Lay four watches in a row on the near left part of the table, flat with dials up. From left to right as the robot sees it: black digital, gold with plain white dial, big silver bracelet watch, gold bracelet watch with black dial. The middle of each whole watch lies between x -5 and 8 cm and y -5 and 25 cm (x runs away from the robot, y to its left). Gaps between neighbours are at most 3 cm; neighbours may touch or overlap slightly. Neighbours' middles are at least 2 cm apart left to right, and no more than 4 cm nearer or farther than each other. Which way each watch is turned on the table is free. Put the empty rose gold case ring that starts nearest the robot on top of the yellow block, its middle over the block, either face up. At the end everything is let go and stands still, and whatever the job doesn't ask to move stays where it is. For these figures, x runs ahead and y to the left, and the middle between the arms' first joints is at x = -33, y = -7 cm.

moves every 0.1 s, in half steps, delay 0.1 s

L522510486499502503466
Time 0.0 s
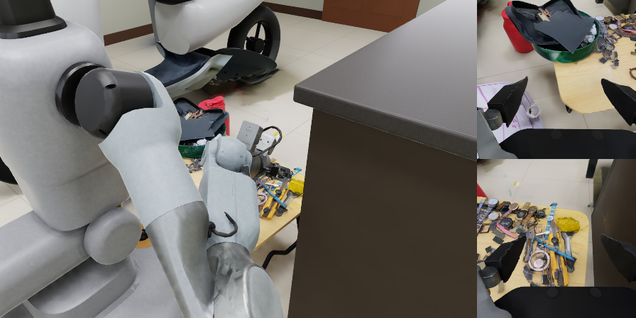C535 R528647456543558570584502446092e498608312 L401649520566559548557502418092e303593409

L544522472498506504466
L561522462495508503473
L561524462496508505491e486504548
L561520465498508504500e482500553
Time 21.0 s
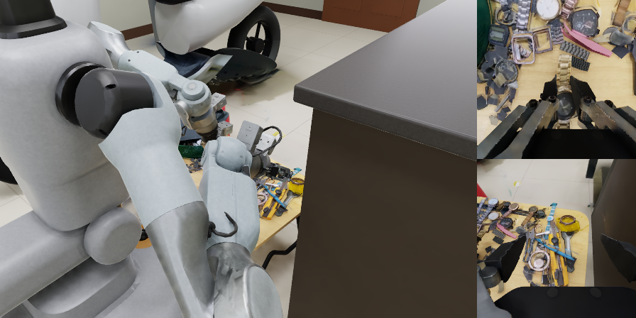C535 R528647456543558570584502446092e498608312 L487677496522594525575500434017e396582523

L456498473500500500490
L445498471
L433502460e478488507
L456500469e493480507
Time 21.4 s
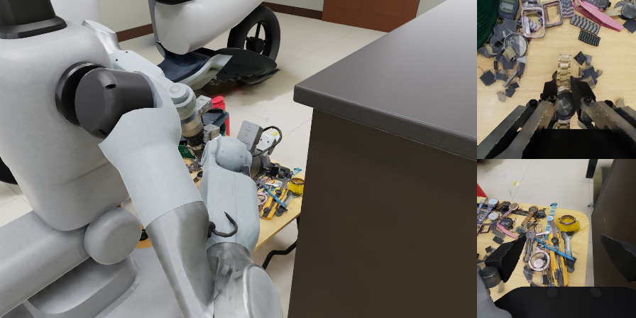C535 R528647456543558570584502446092e498608312 L476677491521594525575500434017e391582524

L465504475
L465510480
L461516477500500500490
L472512483e504490502
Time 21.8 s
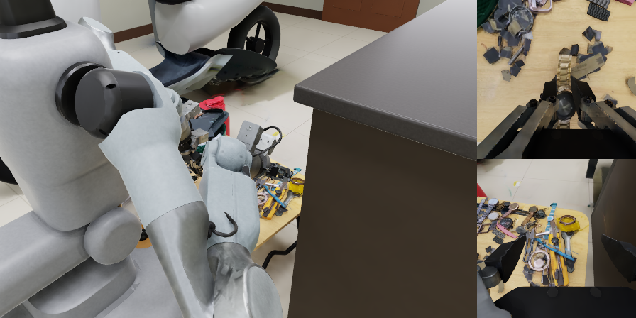C535 R528647456543558570584502446092e498608312 L469678486522594525575500434017e388580525

L482514488e513486501
L494514494
L494516494
L495516496
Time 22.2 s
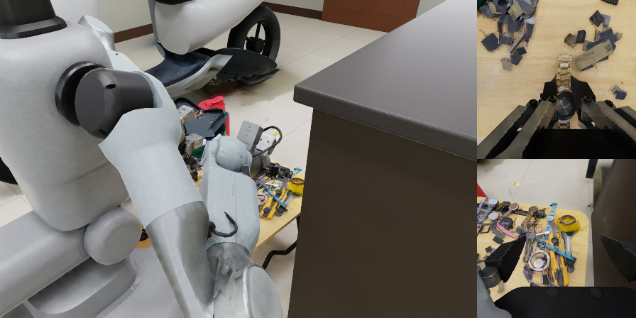C535 R528647456543558570584502446092e498608312 L466681484522594525575500434017e389579525

L495514496e514492500
L498514497e517488501
L498510501
L498508501
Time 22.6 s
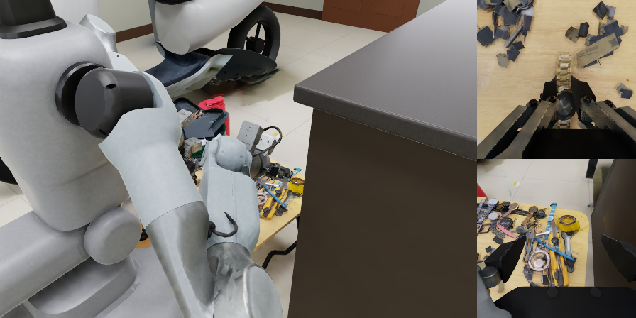C535 R528647456543558570584502446092e498608312 L465684484522594525575500434017e390578525

L500508500
L502506499500500500515
L501502497500500500515e512492500
L502500499500500500513e510492501
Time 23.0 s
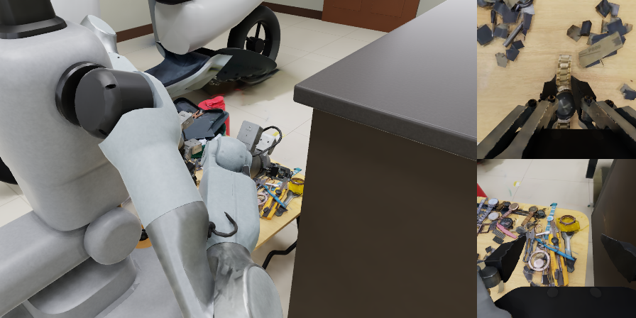C535 R528647456543558570584502446092e498608312 L464685484522594525575500434022e391578525

L500500500500500500505
hold
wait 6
L502480503501508502500
L505460508501516504500
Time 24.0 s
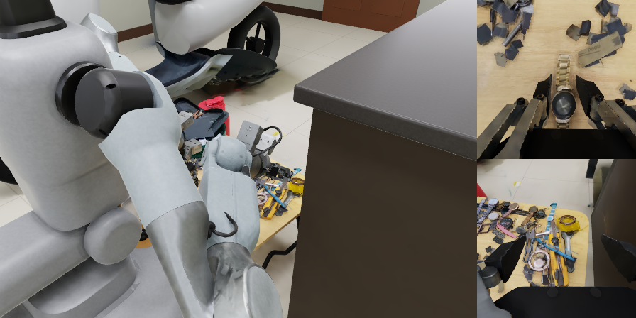C535 R528647456543558570584502446092e498608312 L464685484521594525575501433031e391576525

L513456516503526505500
L518464517504532507500
L517476522504534507516
L519484528504534507516
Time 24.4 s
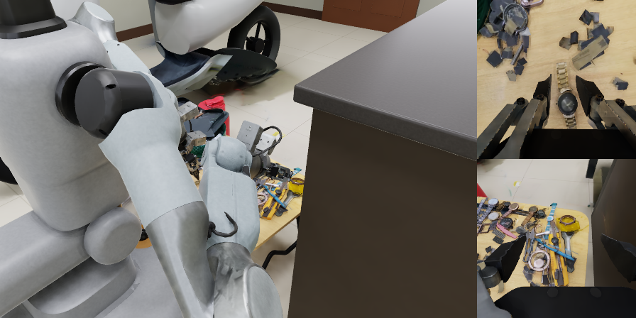C535 R528647456543558570584502446092e498608312 L467678486521595522559505420033e391569527

L521492536505534508512
L525496539505534508500
L526498540507534507500
L525498539506534506500e504478499
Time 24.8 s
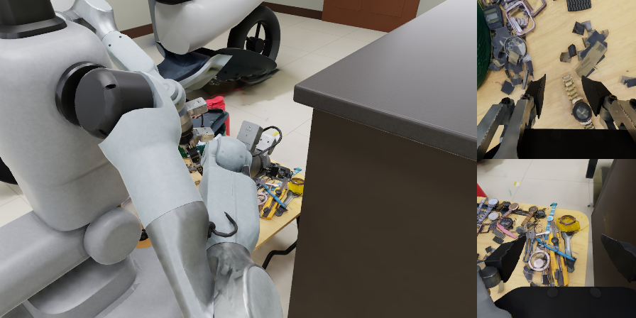C535 R528647456543558570584502446092e498608312 L471676491521596519536510407047e391562527

L524498537504534507500e511472498
L523498540505534508500
L526498540505534508500
L525498539505534508500e532454491
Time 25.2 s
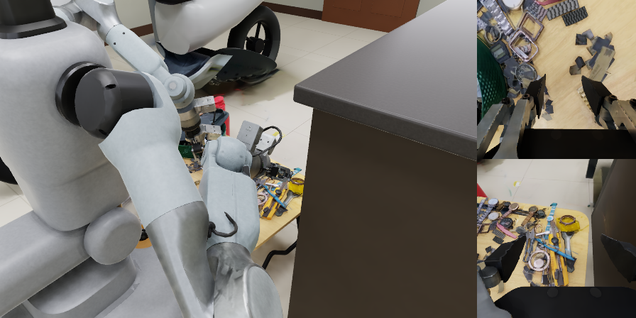C535 R528647456543558570584502446092e498608312 L475676497520597516513514402047e393557527

L523498540505534508500e539446487
L523496542507534507500
L523498542507534507500
L523498540505534508500e555440474
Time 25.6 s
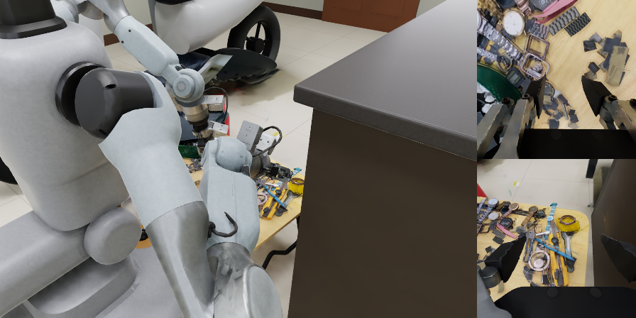C535 R528647456543558570584502446092e498608312 L480676504518597513482516403047e401547524

L525496541505534508500e557444470
L525496546507534507500
L524498544507534507500
L525498541505534508500e554466465
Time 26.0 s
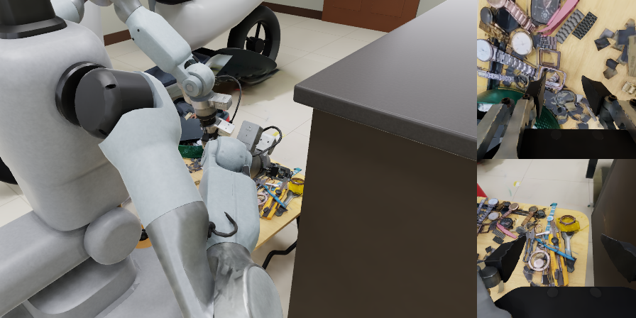C535 R528647456543558570584502446092e498608312 L485676510515598511456517412047e411538519

L526496540505534508500e556466461
L526494547509534506500
L524496544507534507500
L523498540505534508500
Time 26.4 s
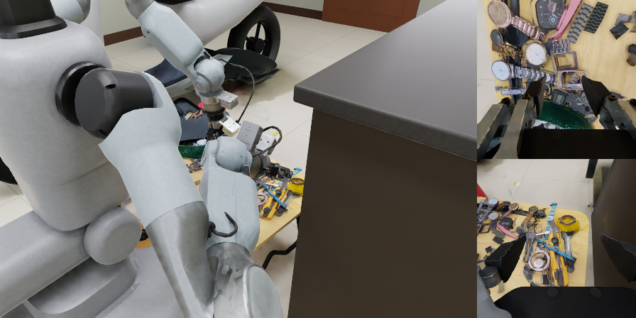C535 R528647456543558570584502446092e498608312 L489676516513599510437516424047e420533513

L529496541507534507500
L527496542507534507500e510524501
L527498537505534508500e500534512
L528500532502532506500
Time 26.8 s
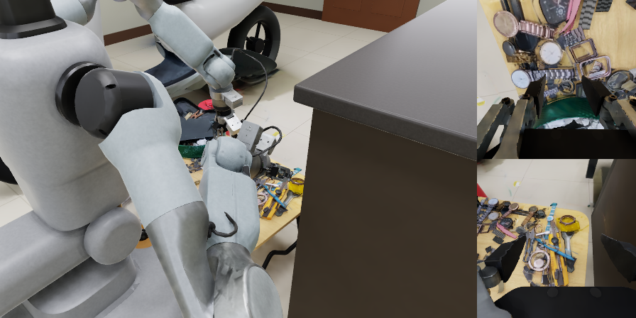C535 R528647456543558570584502446092e498608312 L494676524508599511416513448047e426535510

L530496535503534505500
L527498537504536507500e508532502
L525500539505534508500e503540508
L528500532503532505500
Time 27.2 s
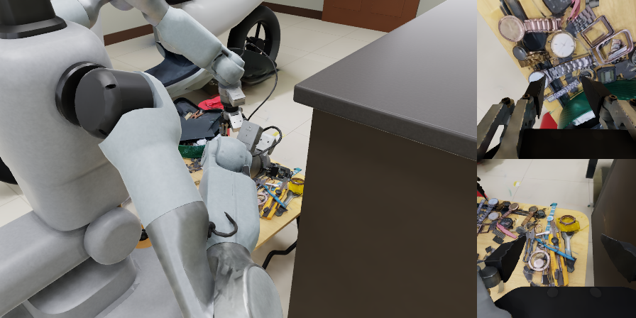C535 R528647456543558570584502446092e498608312 L498676530505599511404508472047e428541510

L530496531503530505500
L523498528503526505500e506534501
L516500525505520504500e495536510
L512500511500508500500
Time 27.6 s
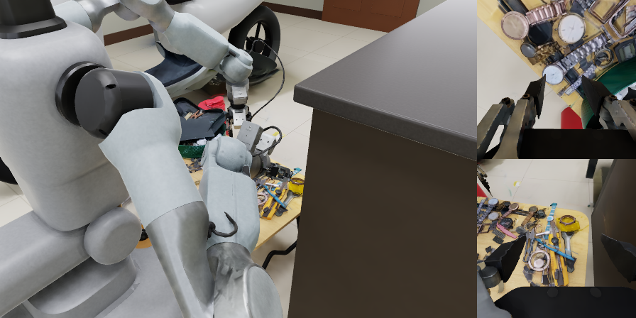C535 R528647456543558570584502446092e498608312 L503676535503599513400504492047e430546509

L512498507500508500500
L508498512501512502500
L510500512502512503500e494528506
L509502513502512503500e492534510
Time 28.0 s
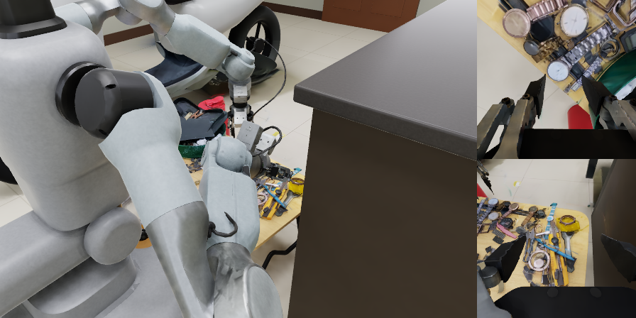C535 R528647456543558570584502446092e498608312 L504676538502599513400502502047e430550510

L512502507500510500500
L509498511501508502500
L507498507
L504500502e495512503
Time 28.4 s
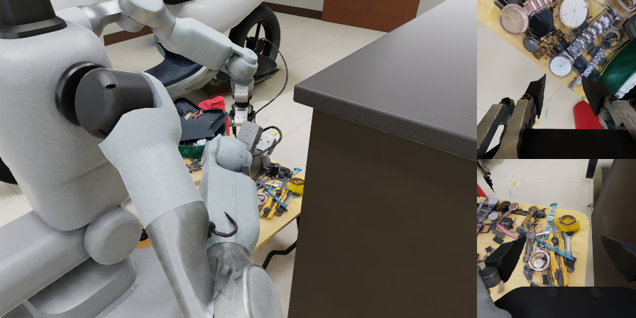C535 R528647456543558570584502446092e498608312 L506676539501599513400500509047e430554511

Le493510507
hold
hold
hold
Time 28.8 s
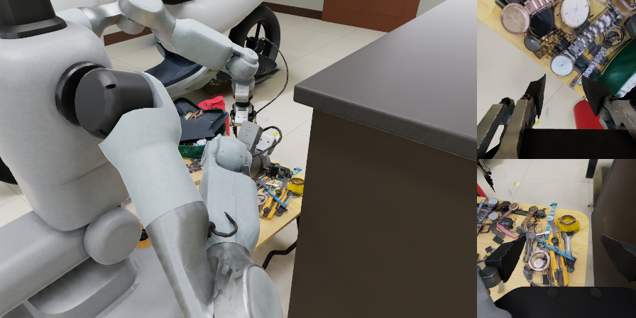C535 R528647456543558570584502446092e498608312 L506676540501599514400500509047e430556511

hold
L500514500
L500528500
L501534502
L503534501e495542503
L502526503e490540507
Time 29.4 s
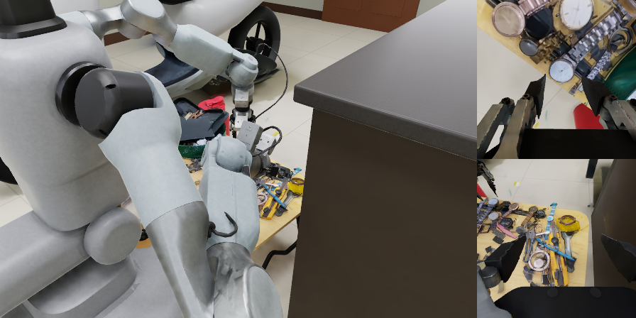C535 R528647456543558570584502446092e498608312 L506681540501599514400500509047e430559511

L503518498
L504508502
L502506503
L503502501499500498460
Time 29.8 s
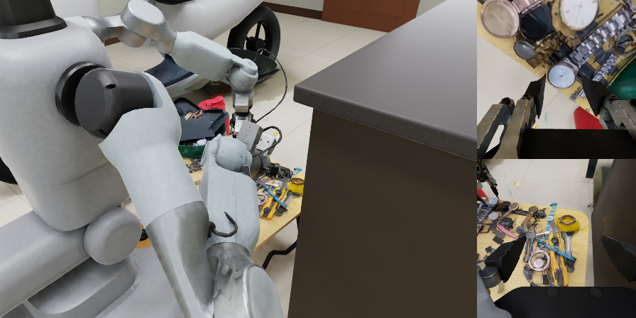C535 R528647456543558570584502446092e498608312 L506685540501599514400500509047e429565511

L504500499501500497460e493510504
L504500499502500499461e495508503
L501500494498500501461
L501500497500502500461
